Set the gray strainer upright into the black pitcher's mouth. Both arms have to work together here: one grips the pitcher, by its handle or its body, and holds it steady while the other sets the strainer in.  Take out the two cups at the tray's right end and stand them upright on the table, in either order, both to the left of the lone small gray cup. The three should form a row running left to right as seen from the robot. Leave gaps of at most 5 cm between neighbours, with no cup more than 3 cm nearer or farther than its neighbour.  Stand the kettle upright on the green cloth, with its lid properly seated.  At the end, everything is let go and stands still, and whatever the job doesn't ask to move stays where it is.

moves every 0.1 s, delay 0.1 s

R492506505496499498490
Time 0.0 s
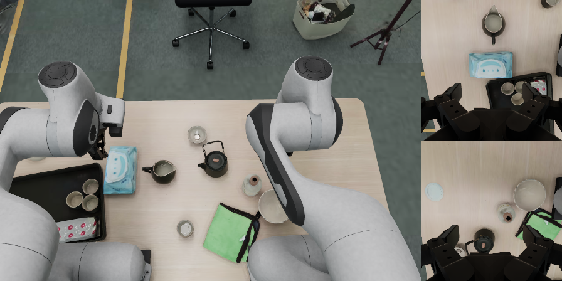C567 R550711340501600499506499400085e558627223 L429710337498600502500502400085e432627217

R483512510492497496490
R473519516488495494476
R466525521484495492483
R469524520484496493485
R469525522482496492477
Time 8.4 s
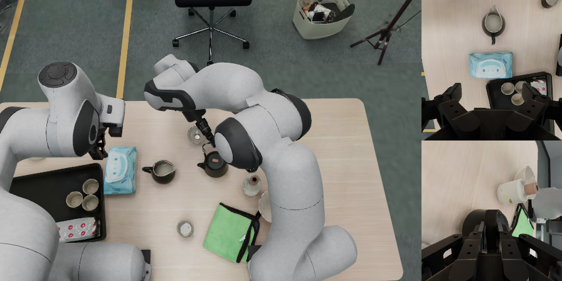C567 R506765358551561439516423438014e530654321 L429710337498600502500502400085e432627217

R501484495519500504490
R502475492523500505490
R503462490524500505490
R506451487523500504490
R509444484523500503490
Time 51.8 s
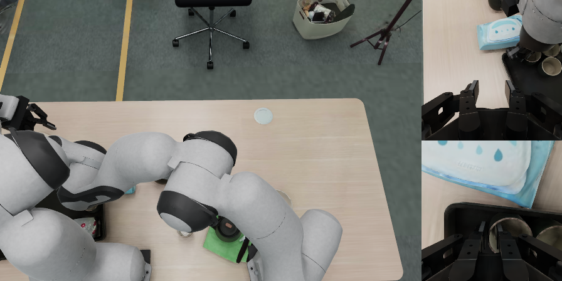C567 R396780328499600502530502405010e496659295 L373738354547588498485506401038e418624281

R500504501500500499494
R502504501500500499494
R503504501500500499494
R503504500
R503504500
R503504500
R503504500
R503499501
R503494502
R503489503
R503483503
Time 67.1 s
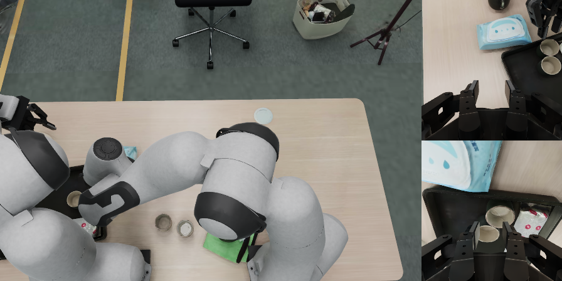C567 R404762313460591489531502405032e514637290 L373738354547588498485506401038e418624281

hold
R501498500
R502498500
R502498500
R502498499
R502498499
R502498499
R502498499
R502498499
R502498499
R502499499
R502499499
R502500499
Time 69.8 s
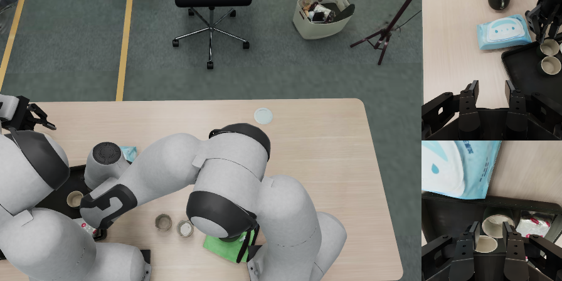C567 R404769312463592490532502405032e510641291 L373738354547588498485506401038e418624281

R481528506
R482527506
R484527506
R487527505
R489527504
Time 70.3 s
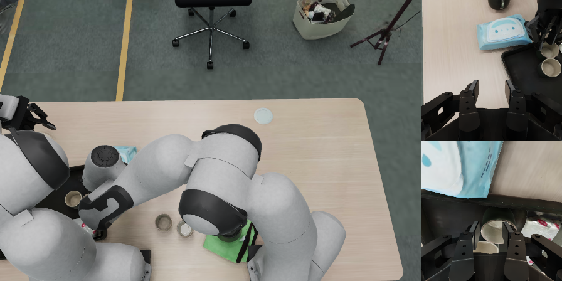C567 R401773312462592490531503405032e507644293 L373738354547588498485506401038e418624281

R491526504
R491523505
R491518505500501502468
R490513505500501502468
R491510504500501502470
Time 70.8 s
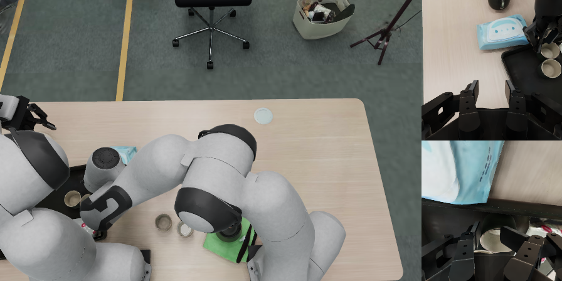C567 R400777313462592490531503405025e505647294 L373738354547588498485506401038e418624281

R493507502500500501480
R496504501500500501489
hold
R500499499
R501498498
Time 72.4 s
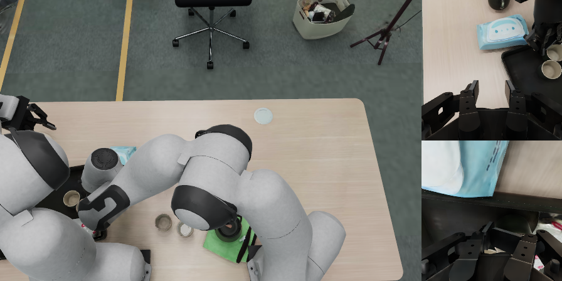C567 R397778313459591491530504405000e504649295 L373738354547588498485506401038e418624281

R511458497
R512456497498501498500
R512466496498501497500
R512477496498502497500
R511488496498502498500
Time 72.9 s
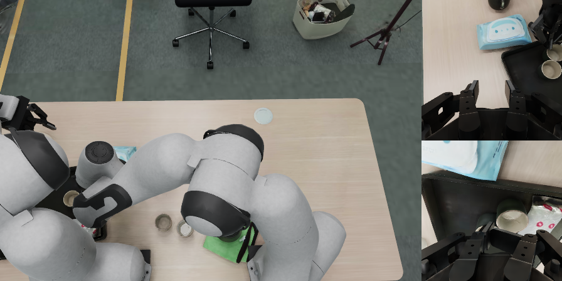C567 R397766314459591491532505405000e508642292 L373738354547588498485506401038e418624281

R510495497498502498500
R509497497498502498500
R508497498498502498500
R506495499498502498500
R504495499
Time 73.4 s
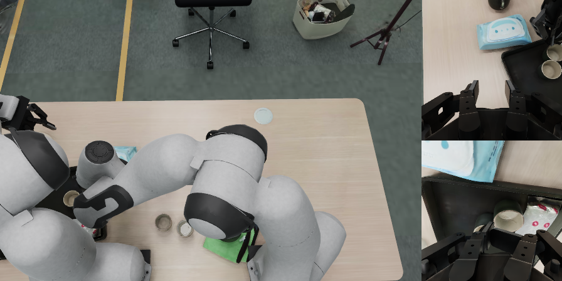C567 R399765313460591491531504405000e509641290 L373738354547588498485506401038e418624281

R503495500
R501498500
hold
hold
R499502500
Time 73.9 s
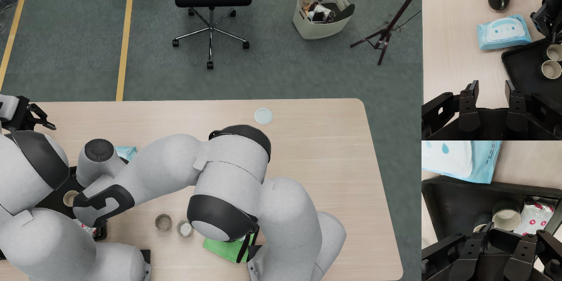C567 R400763313461592490530503405000e511639290 L373738354547588498485506401038e418624281

R499502500
R498501500
R498501500
R498501500
R498501500
R498501500
R498501501
R498501501
R498501501
R498501501
R498501501
R498501501
R498501501507496499518
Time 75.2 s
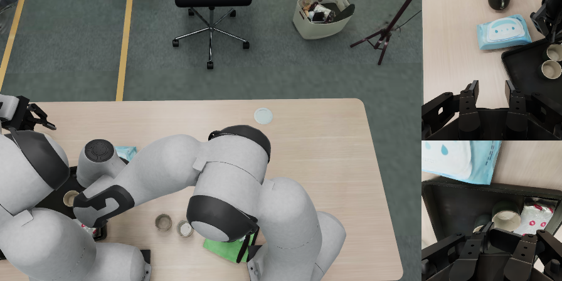C567 R400763313461592490530503405000e510639289 L373738354547588498485506401038e418624281

R498501501514492497518
R498500501518479497532
R498497499520469499524
R499495501522453500515
R502495506526440501506
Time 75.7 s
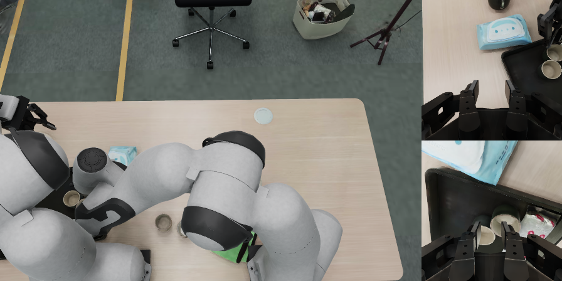C567 R399765312465594497550516415032e508640287 L373738354547588498485506401038e418624281

R503496506528432501500
R503498504528428501500
R503501502528427500500
R503502499528426500500
R502502499528426500500
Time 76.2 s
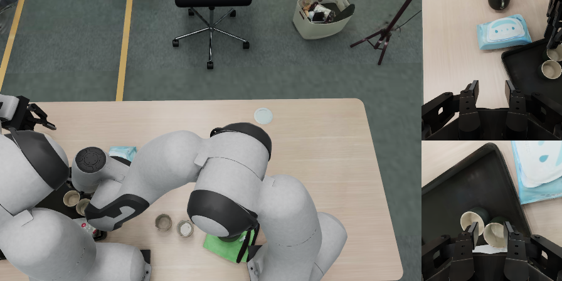C567 R399763314464593499593535488035e511640292 L373738354547588498485506401038e418624281

R502501498528425500500
R502501499528425499500
R501501500528425499500
R500500501525434500500
R498500501522442500500
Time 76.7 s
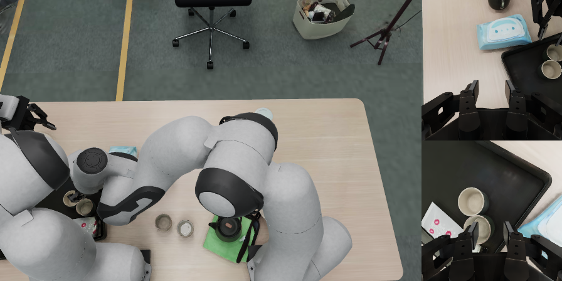C567 R400764313465594499560523577035e515642299 L373738354547588498485506401038e418624281

R499494492521457497500
R500488483521469494500
R500487483516481495500
R501487489511489496500
R504489499508494497500
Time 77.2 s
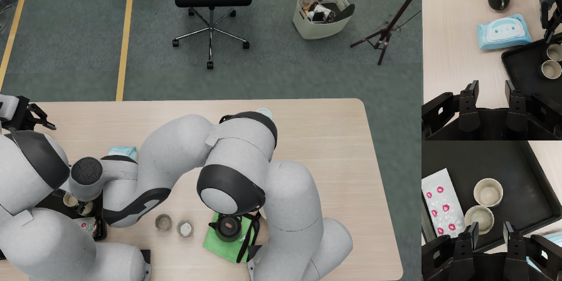C567 R399763308466594503520504598035e515642300 L373738354547588498485506401038e418624281

R506493506506497498500
R507496508505497498500
R506497506504498499500
R505497503503498499500
R504497501
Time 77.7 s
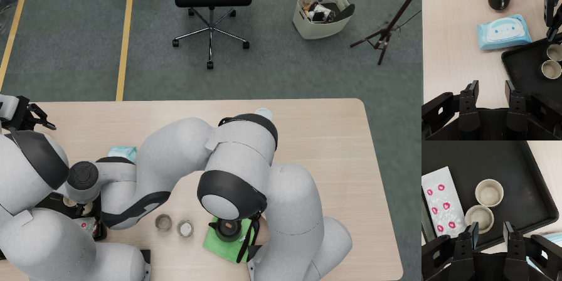C567 R400761309467594507517499599035e515641298 L373738354547588498485506401038e418624281

R503498499
R503499498
R503500498
R502501498
hold
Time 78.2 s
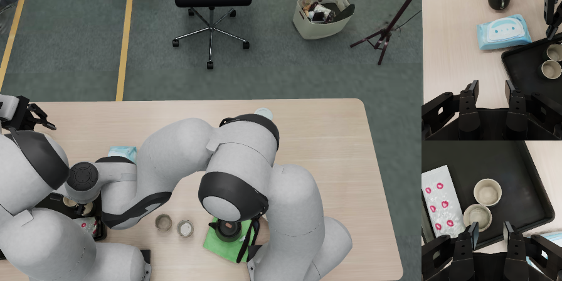C567 R400760309468594508515497599035e516640297 L373738354547588498485506401038e418624281

hold
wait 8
R496510500
R492519500
R489527500
R485533500499501501500
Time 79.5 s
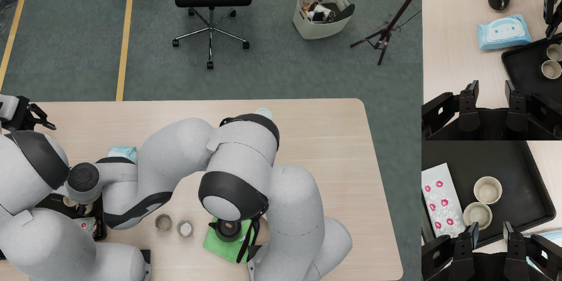C567 R401762309468595508516497599035e515641298 L373738354547588498485506401038e418624281

R482532501
R481530503
R481526504
R482524505
R483523504
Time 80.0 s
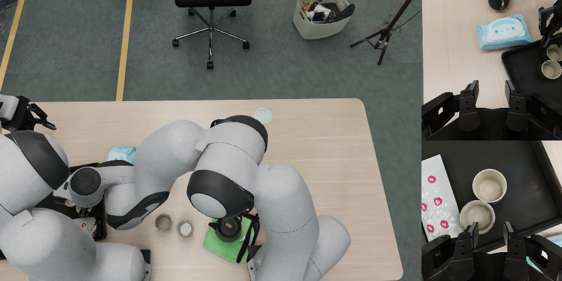C567 R400771309469595507517498599035e510646299 L373738354547588498485506401038e418624281

R484523504
R485522503
R486521503
R487517503
R487512504
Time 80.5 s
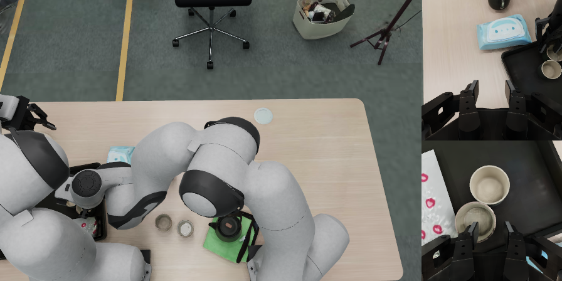C567 R398777309469595507517498599035e507650300 L373738354547588498485506401038e418624281

R488508504
R489506504
R489506503501500501465
R490506503501500501465
R491506502501500501468
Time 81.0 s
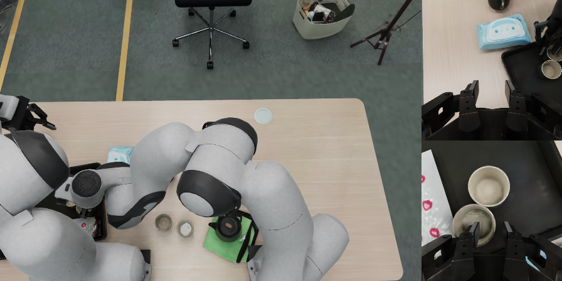C567 R397778309469595507517498599027e506651301 L373738354547588498485506401038e418624281

R493505501500500501477
R496503501500500500487
R500502501500500500492
R502502500500500499492
R503502500500500499492
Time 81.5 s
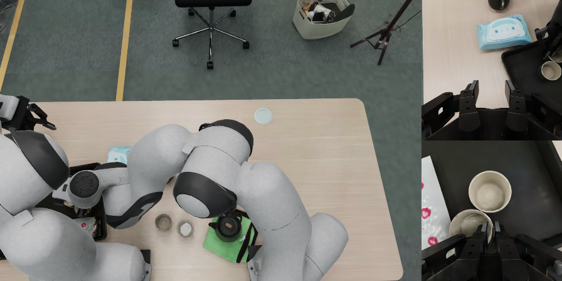C567 R394779309467594508517498599008e504653301 L373738354547588498485506401038e418624281

R503502500
R503502500
R503502500
R503502500
R503497499
R503493499
R504487499
R504481499
R505470499
R505459499
R506450499
R508446498
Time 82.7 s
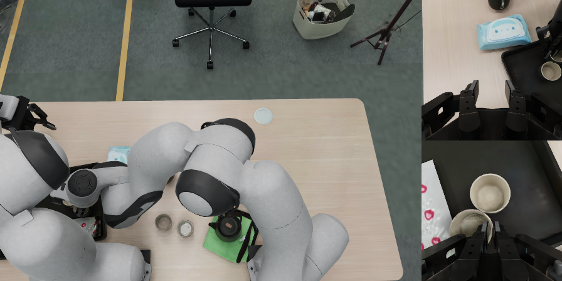C567 R394776310467594508518498598008e506651301 L373738354547588498485506401038e418624281

R510456496
R512469495
R512480495
R512487495
R510488495
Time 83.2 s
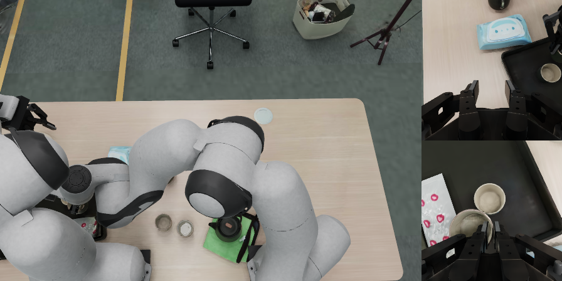C567 R394766310467594509518497598008e510646299 L373738354547588498485506401038e418624281

R509487496
R508487497
R506489499
R504493499
R502498499
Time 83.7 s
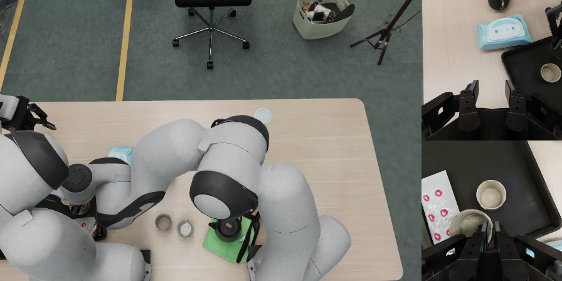C567 R396763309468594508517497599008e512644298 L373738354547588498485506401038e418624281

hold
R498503500
R497503501
R497502501
R497502501
R497502501
R496502501
R496502501
R496502501
R496502501
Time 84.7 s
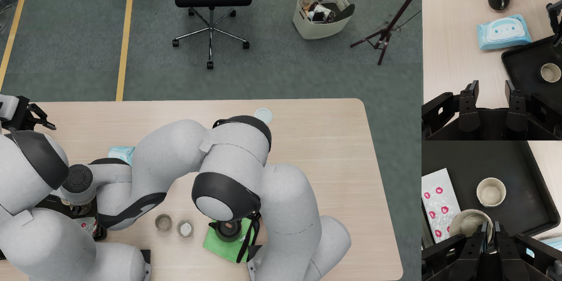C567 R397763309469595508517497599008e512643298 L373738354547588498485506401038e418624281

R496501501
R497500501
R498500500
hold
hold
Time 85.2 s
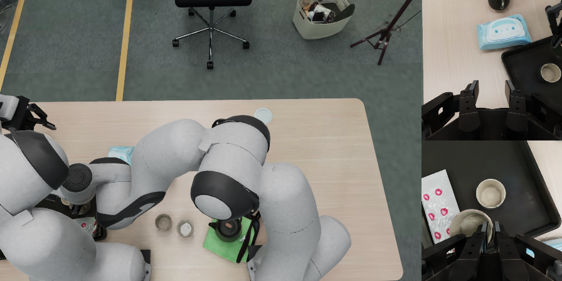C567 R396763309468595508517498599008e512643298 L373738354547588498485506401038e418624281

hold
R511500496500498500492
R521501493500496500492
R536502489500493500492
R549502486500492501492
R549499488501493500492
R554497488502492500492
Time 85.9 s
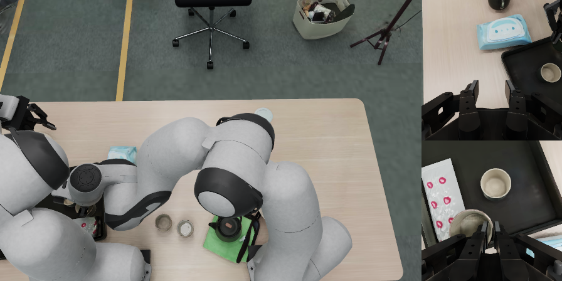C567 R402766307467594504511499599008e515642299 L373738354547588498485506401038e418624281

R556495486503491500492
R559495484503491500492
R562498484503491500492
R564500484503491499492
R560501485503491499492
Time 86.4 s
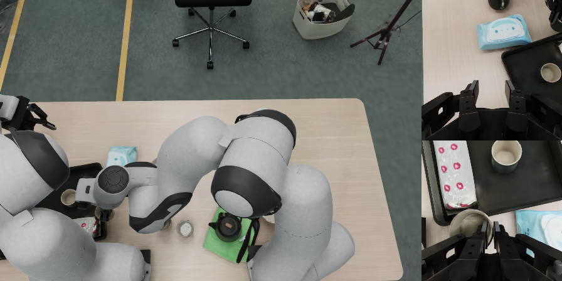C567 R417767303467594501502500600008e523636298 L373738354547588498485506401038e418624281

R559504486503491499492
R557507486503491500492
R548506488503493500492
R542511489502495500492
R535513492502497500492
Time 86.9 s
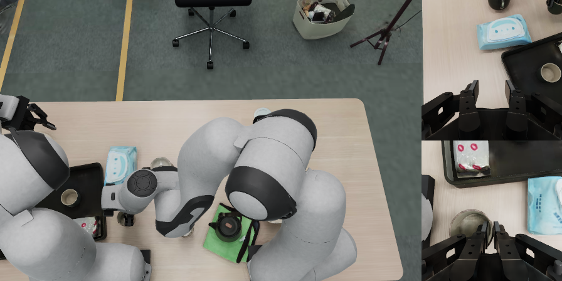C567 R434770299467594498492499600008e528632296 L373738354547588498485506401038e418624281

R530514494502498500492
R522514494
R515511494
R510509494
R507507495
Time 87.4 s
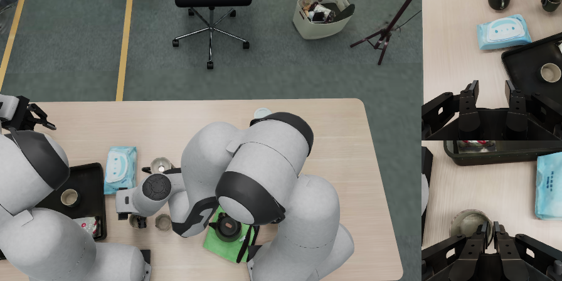C567 R441776299467594498489498599008e525633294 L373738354547588498485506401038e418624281

R506505495
R505505496
R504507497
R504508497
R503507496
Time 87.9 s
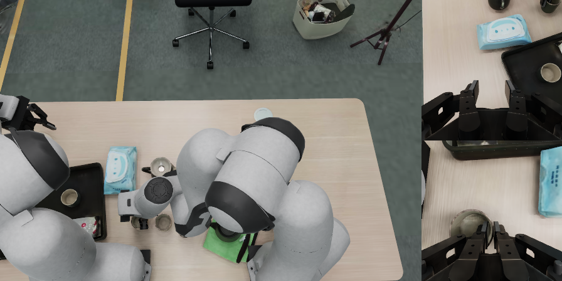C567 R442779299467594500489497599008e521633291 L373738354547588498485506401038e418624281

R502505496
R501502496
R502501497
R502501497
R502501497
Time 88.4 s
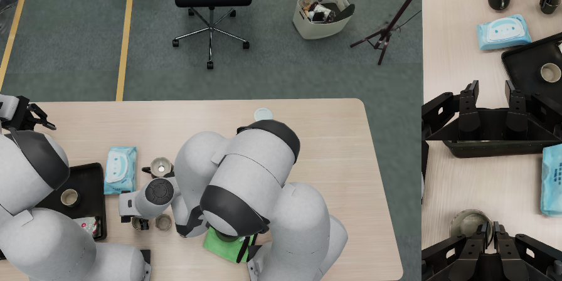C567 R442780298467594500489496599008e519634290 L373738354547588498485506401038e418624281

R502501497
R501501498
R501501498
hold
hold
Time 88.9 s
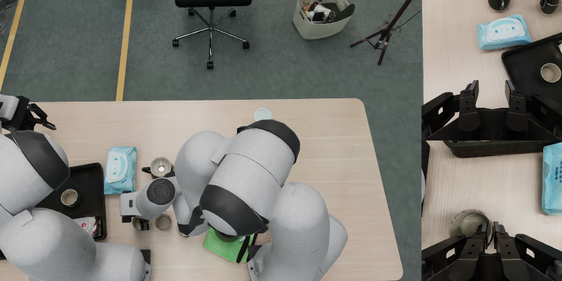C567 R442780298467594499490497599008e519634290 L373738354547588498485506401038e418624281

hold
hold
hold
R501501500500500499517
R501501500500500499517
R501501500500500499517
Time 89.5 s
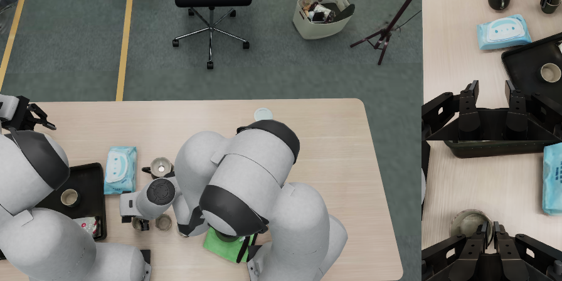C567 R442780298467594499490497599012e519634290 L373738354547588498485506401038e418624281

R501500500501500500509
R500498502
R499497502e501498498
R498496501
R498496503
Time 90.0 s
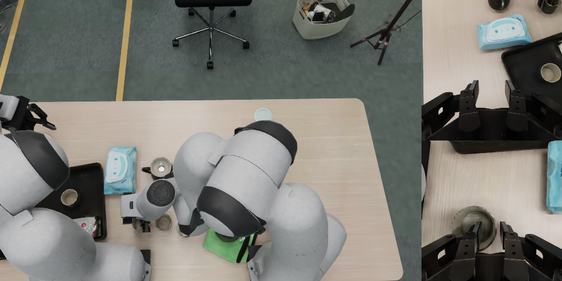C567 R443782297468595499489497599025e518635290 L373738354547588498485506401038e418624281

R498496503
R499497501
R500498499
R501493499
R501487500
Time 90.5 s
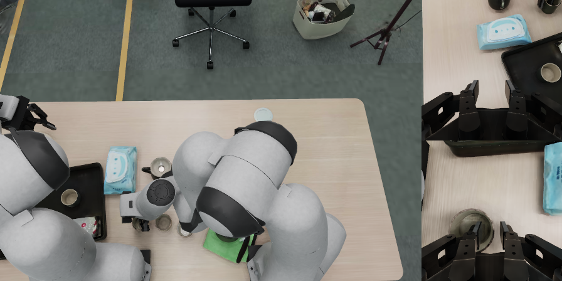C567 R442781298467594499490497599025e518635290 L373738354547588498485506401038e418624281

R501481501
R504479503
R508472504
R511467502501499497500
R512462501501499497500
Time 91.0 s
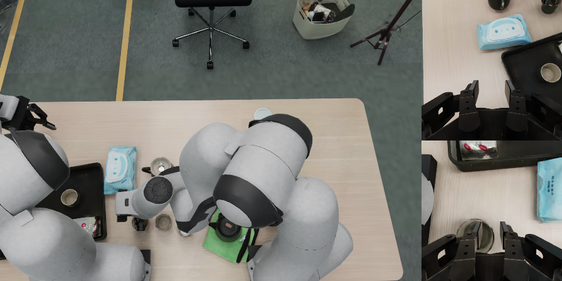C567 R439773297464593499491498600025e526632293 L373738354547588498485506401038e418624281

R514469501501499496500
R515466501502498496500
R516466500501498496500
R514463499501498496500
R514475500501498497500
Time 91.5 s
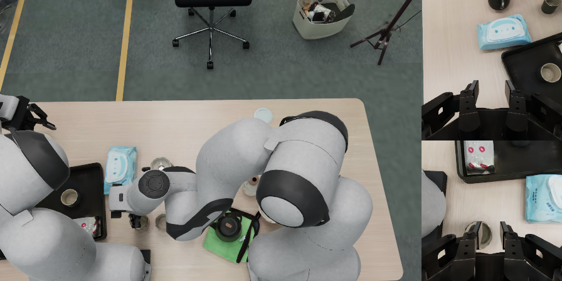C567 R439759298464593499491498600025e541627292 L373738354547588498485506401038e418624281

R513487500501498497500
R512498499500498497500
R510503497499498497500
R508504497499499497500
R507503497499499497500
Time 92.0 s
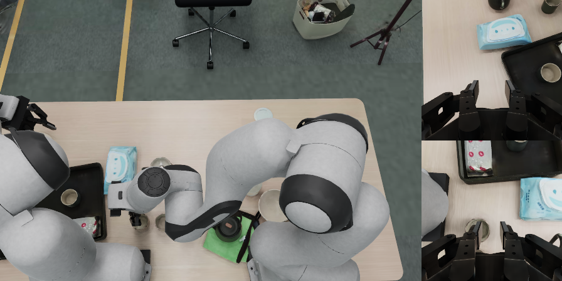C567 R441754298465594501491496600025e548625290 L373738354547588498485506401038e418624281

R506502498
R504501499
R502501501
hold
hold
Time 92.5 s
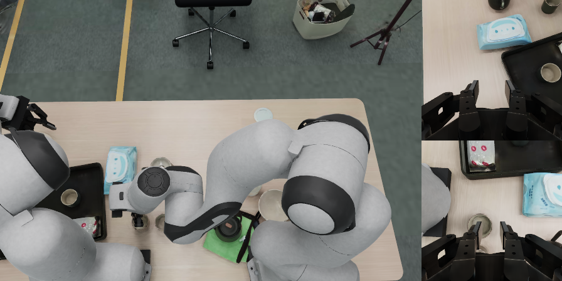C567 R443754298467594500490497599025e549625290 L373738354547588498485506401038e418624281

hold
L501506491500502502490
L502513481500504503490
L502521468500506505476
L503526460500507506483
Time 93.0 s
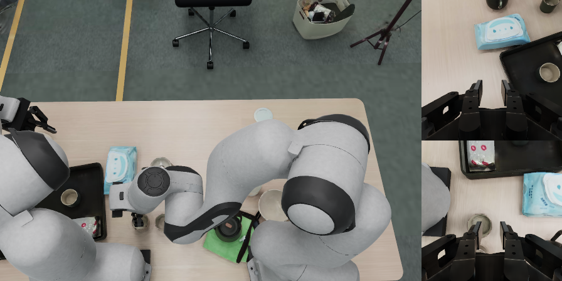C567 R443754298467595500490497599025e549625290 L373740352546589497484505401027e418624280

L504523462500506506487
L505522461501507505485
L505522460502507506489
L505524458502508506491
L504517468502506505500
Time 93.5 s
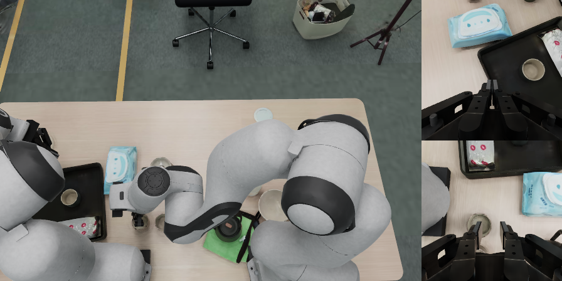C567 R443754298467595500490497599025e549624290 L375750338541591492476502403002e418622274

L505518468502506505500
L503519467502507506500
L502520466502507506499
L503524463502507506499
L503526461503507506499
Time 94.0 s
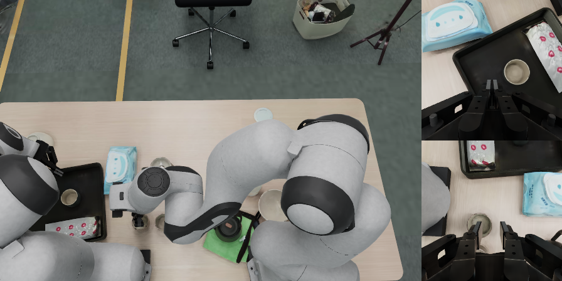C567 R443754298468595500490497599025e549625290 L377758326535593488469500405002e417621269

L502519470503506505499
L502519473503505504499
L501519477503504504499
L500521481502503503499
L500522484502503503499
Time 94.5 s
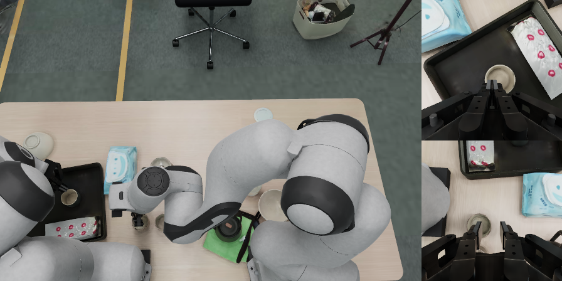C567 R442754298467595500490497599025e549625290 L379766316531594488464499407002e417620266

L499522490501502502499
L498523494
L497523497
L497524498
L498524499
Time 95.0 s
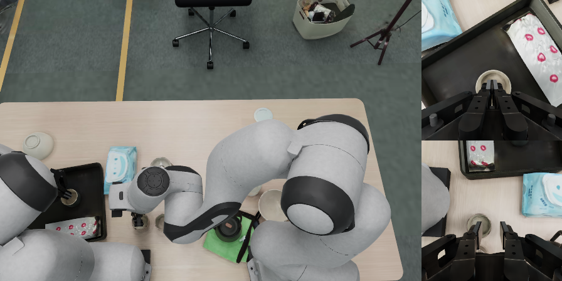C567 R442754298467595500490497599025e549625290 L381773312530595489463501407002e417621270

L498524499499502502499
L501519498499502502499
L504513496
L507508495
L510505495
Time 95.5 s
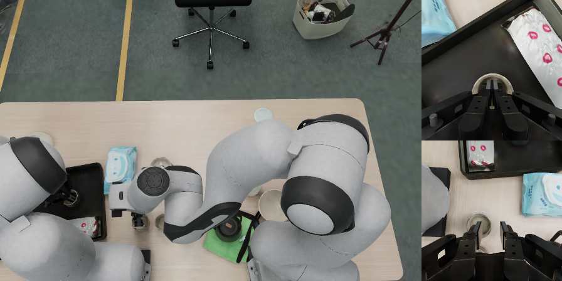C567 R442754298467595500490497599025e549625290 L382779311530595487462500408002e417623278

L512503495
L514501496
L511500499
L508499501
L501494504
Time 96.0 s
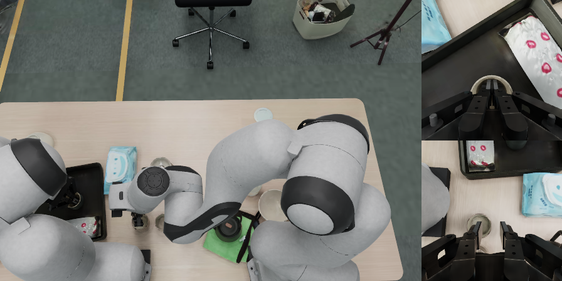C567 R442754298467595500490497599025e549625290 L386780309530594487461499408002e418623277

L496491507
L495486507
L494481506
L495476505
L496472505
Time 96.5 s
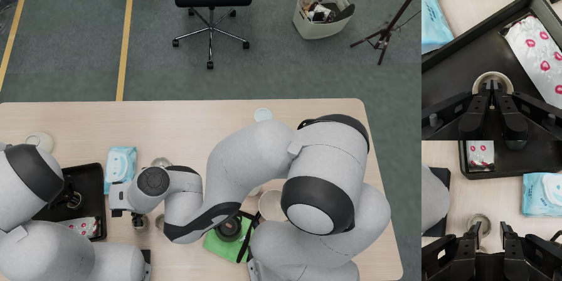C567 R442754298467595500490497599025e549625290 L385777310528595487460499408002e417622273

L496463505
L495456504
L494451504
L493450504502497500499
L495462503502497501499
